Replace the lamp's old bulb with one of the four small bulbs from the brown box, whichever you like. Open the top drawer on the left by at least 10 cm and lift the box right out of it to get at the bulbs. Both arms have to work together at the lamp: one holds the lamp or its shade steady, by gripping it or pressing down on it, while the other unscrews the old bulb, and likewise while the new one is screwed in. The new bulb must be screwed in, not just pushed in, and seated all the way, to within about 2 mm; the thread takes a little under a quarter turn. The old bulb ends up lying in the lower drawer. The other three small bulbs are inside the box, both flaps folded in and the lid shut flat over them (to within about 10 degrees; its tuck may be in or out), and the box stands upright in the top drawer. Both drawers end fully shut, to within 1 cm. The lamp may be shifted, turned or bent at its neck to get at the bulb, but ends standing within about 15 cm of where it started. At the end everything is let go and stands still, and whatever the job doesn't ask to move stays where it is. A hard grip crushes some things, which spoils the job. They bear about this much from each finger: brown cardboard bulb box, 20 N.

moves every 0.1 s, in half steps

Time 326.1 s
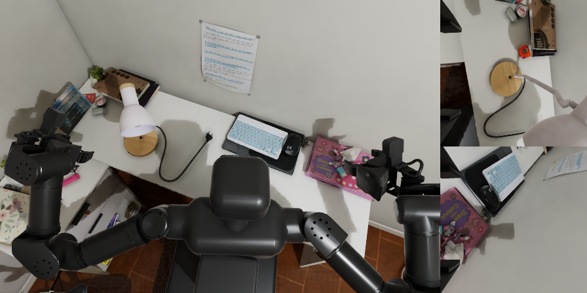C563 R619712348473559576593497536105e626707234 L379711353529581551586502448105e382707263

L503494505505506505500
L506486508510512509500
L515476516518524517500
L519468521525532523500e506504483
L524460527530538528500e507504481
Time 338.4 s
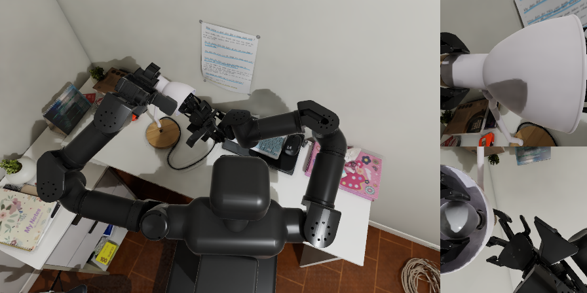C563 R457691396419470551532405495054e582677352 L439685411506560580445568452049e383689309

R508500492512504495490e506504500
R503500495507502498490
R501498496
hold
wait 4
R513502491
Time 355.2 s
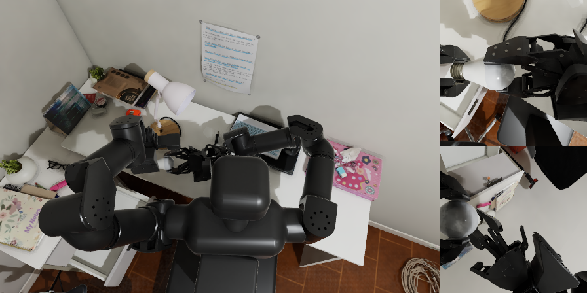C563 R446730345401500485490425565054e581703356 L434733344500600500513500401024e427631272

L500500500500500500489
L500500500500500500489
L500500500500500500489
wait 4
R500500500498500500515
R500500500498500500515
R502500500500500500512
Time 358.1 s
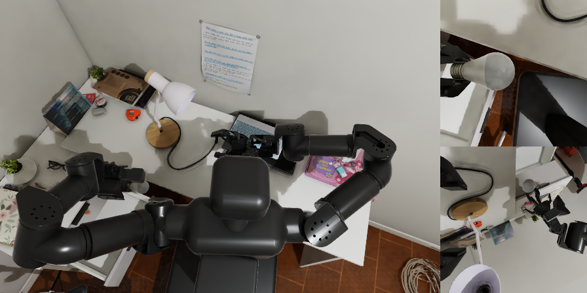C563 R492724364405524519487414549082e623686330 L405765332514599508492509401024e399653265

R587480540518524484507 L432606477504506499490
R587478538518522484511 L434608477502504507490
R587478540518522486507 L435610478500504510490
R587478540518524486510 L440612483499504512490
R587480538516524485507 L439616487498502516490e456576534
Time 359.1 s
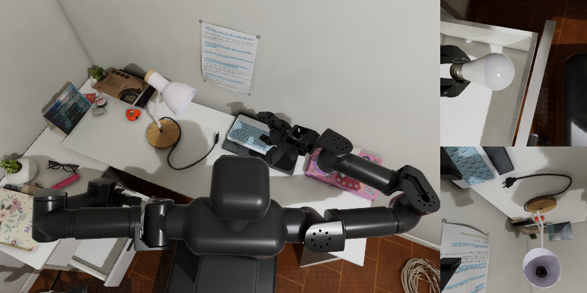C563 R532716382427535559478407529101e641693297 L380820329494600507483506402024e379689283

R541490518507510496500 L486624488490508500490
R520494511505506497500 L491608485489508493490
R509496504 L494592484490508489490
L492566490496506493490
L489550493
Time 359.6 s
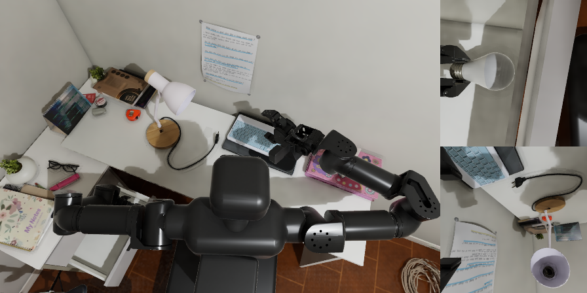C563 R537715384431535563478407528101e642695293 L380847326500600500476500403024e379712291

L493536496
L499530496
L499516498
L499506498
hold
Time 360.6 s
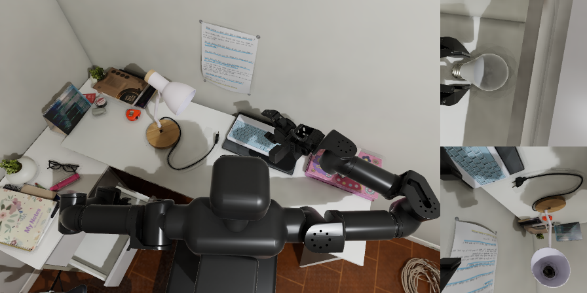C563 R538715384431535563478406528101e642695293 L379852326500600500476500403043e380716292

L498500500500500500506
hold
hold
hold
hold
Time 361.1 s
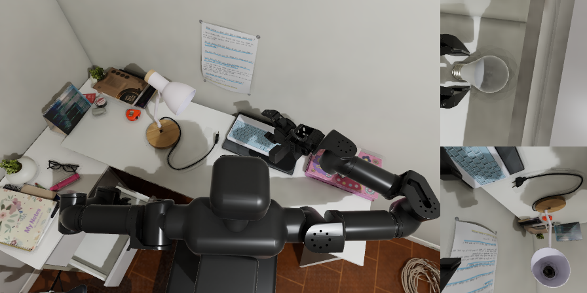C563 R538715384431535563478406528101e642695293 L379852326500600500476500403046e380715292

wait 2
L500484500
L500468500
L502440500
L505422505
L514412501501502504500
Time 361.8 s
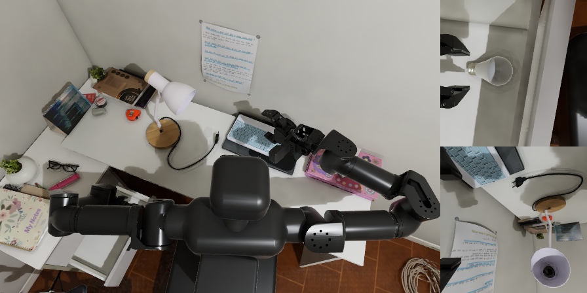C563 R538715384431535563478406528101e642695293 L378839325499600500476500403046e379705288

L528410497502504507500
L558414482505512512491
L575420471508516518491
L606434456506516516481e506458468
L616444449504514516486e503486478
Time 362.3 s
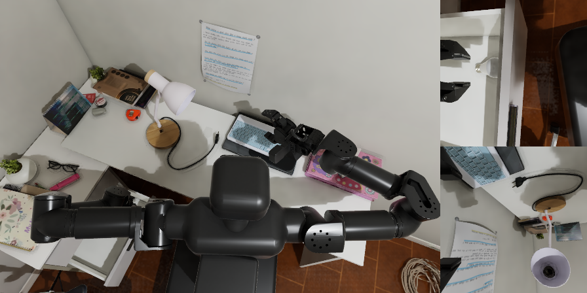C563 R538715384431535563478406528101e642695293 L392819319483598506466500406031e379690282

L617464453502508507478
L612482456500504500485
L583498465500502500486
L563504470499500498493
L538510481498500500495
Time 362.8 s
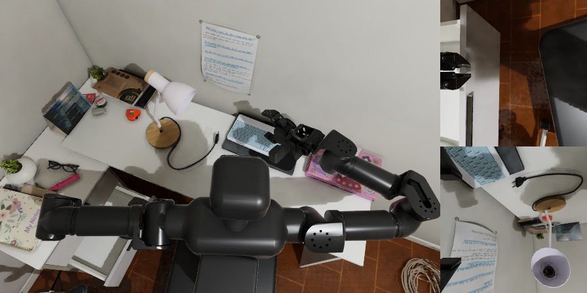C563 R538715384431535563478406528101e642695293 L412816311481598508463500407007e379698284

L528514488
L518522492501500502495
L510526492
L504540493501500504500
L497550497500500506500
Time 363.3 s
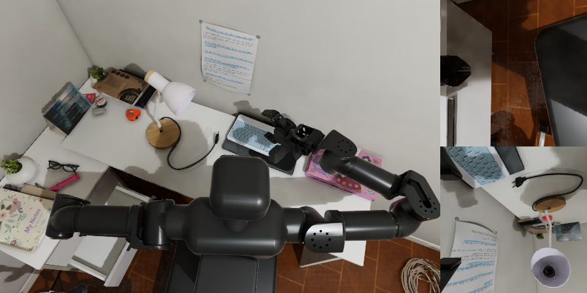C563 R538715384431535563478406528101e642695293 L416822309479597509463501407000e379708286

L494544499
L489530503501498504500
L486520507503498505500
L484516506
L475510508501500504500
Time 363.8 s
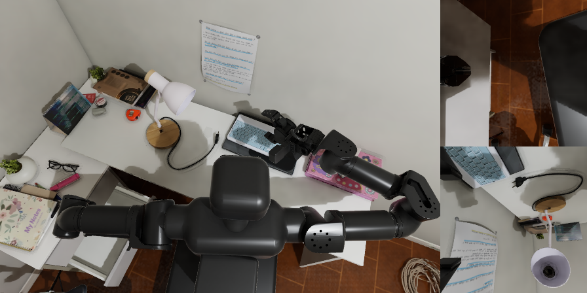C563 R538715384431535563478406528101e642695293 L413830310476597509463500407000e380715288

L470506513502500507500
L453502523505500512500
L442500527507500514500
L419498535511500523500
L399496543515498532500
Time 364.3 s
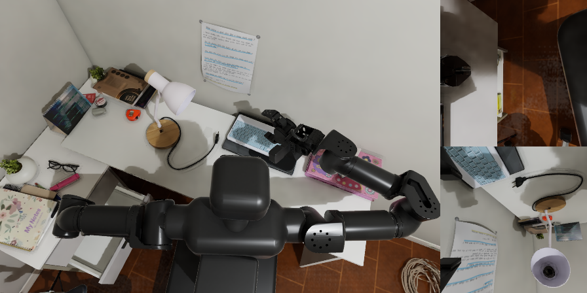C563 R538715384431535563478406528101e642695293 L401831314465593514462500407000e380715288

L394496546516498537500
L397496542514498534500
L400496539514500534500
L397494540516500535500
L400494539514498534500e510530525
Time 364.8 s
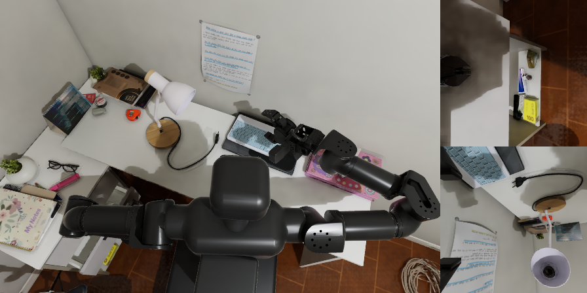C563 R538715384431535563478406528101e642695293 L378831324441577524462500407000e381721290

L400494539514498534500e512532528
L418492533510498525500
L434492525508498516500
L456494518504498509500
L467496516
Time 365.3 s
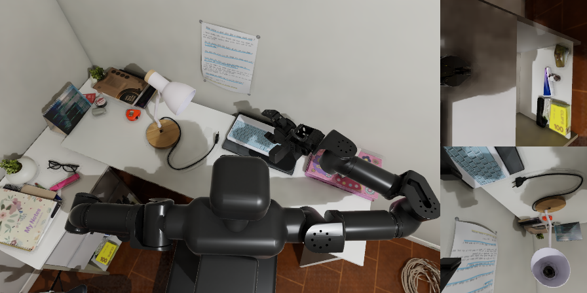C563 R538715384431535563478406528101e642695293 L363831330430565527463499407000e383725293

L481496512
L488494507
L493494504
L493494504
L495494505
L495494505
L495496505
L495496503
L497496503
L497498503
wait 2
L513492499501502496500
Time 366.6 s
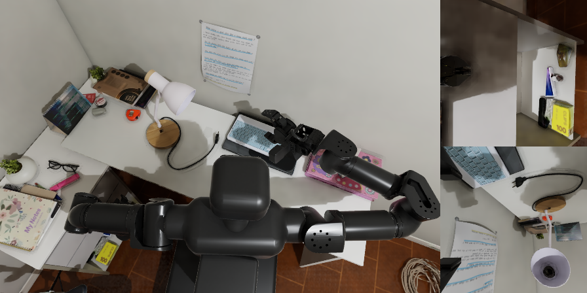C563 R538715384431535563478406528101e642695293 L361830330429565528463499407000e382723293

L526486496502504492500
L535478490502502482514
L543476484500502473507
L541456469506494467508
L544442457512488460500
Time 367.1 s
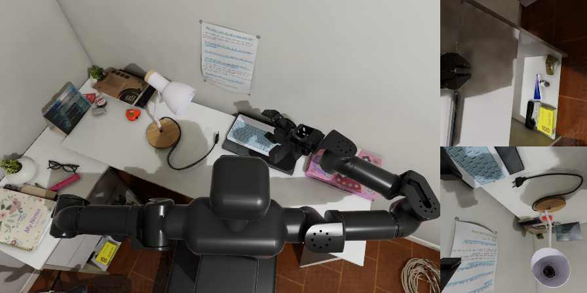C563 R538715384431535563478406528101e642695293 L367821326442575530466511407008e380709285

L538424437524480461507
L534414428536474462506
L527420418545472470508
L517426422551472476505
L512438427552474480506
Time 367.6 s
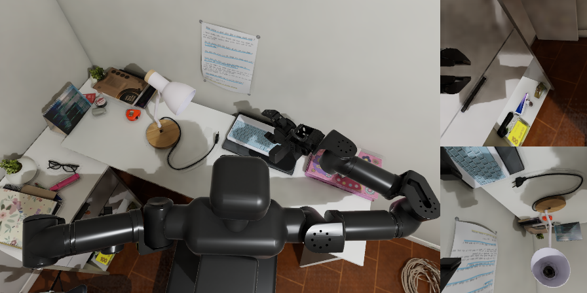C563 R538715384431535563478406528101e642695293 L370800310453573550492553416018e384683262

L500440432555474487500
L496448441558476492506
L489454444557478494500
L486460449559480496500
L481462454558480498500
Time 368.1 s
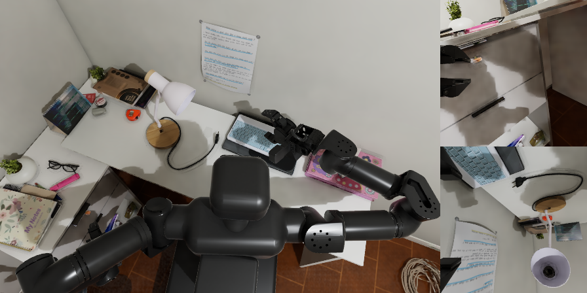C563 R538715384431535563478406528101e642695293 L367785297444541572508589455024e398679239

L480470464552484499500
L482476475547488501500
L487486486533492500500
L491494494521494499500
L492494500515496500500
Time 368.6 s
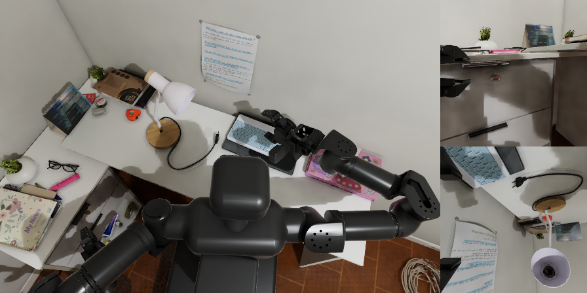C563 R538715384431535563478406528101e642695293 L362780293437517576509599486024e404686230

L493498502511498499500
hold
hold
L506502501
L506502501
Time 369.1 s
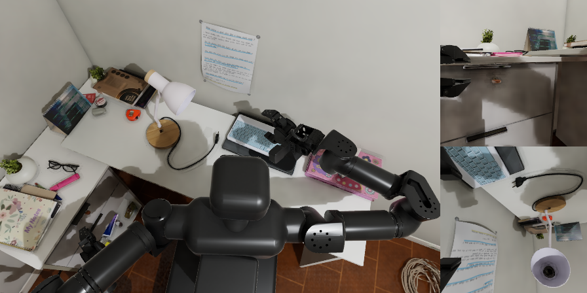C563 R538715384431535563478406528101e642695293 L361779293437514576509599489024e404688229

L503500503
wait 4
L494500515
L486500530
L481498543
L481496545500498502500
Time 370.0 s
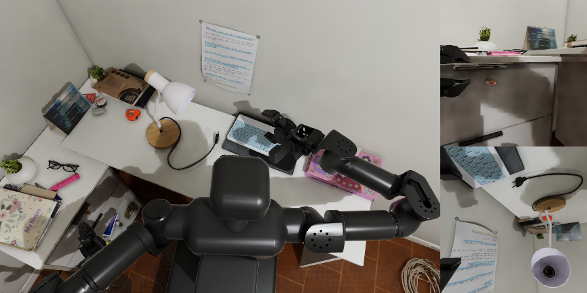C563 R538715384431535563478406528101e642695293 L359780299437515576510599489024e402689230

L484496533
L486498521
L483500512
L479500509
L484500504
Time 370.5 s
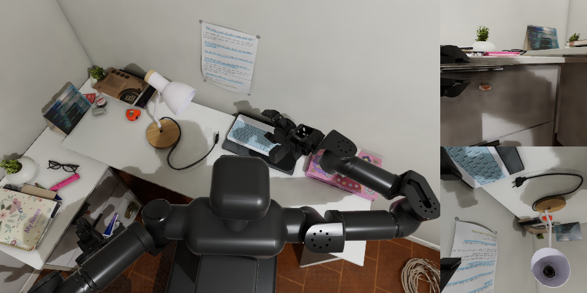C563 R538715384431535563478406528101e642695293 L355779303436514576509599489024e401690232

L494500500
hold
hold
L498500500500500500476
L498500500500500500476
